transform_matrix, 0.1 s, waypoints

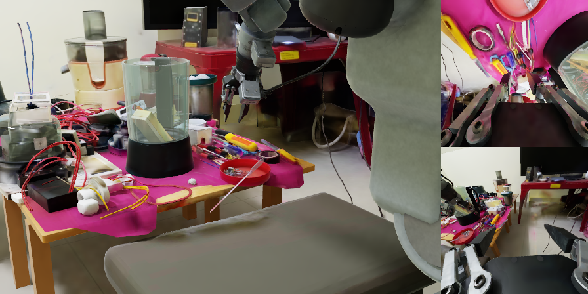R 418 -338 208, 93 24 -30, 25 -97 0, 101. L 599 -22 107, 46 -4 -89, 28 95 10, 34. Camera -410 625 398, 82 -50 -29, -52 -85 0
right matrix: 0.286 0.250 0.925 0.418 0.072 -0.968 0.239 -0.338 0.955 -0.002 -0.295 0.208; gripper: 0.101
left matrix: -0.841 0.283 0.461 0.599 0.299 0.954 -0.040 -0.022 -0.450 0.104 -0.887 0.107; gripper: 0.034

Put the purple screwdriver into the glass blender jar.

left matrix: -0.861 0.231 0.453 0.600 0.242 0.970 -0.035 -0.027 -0.447 0.079 -0.891 0.104
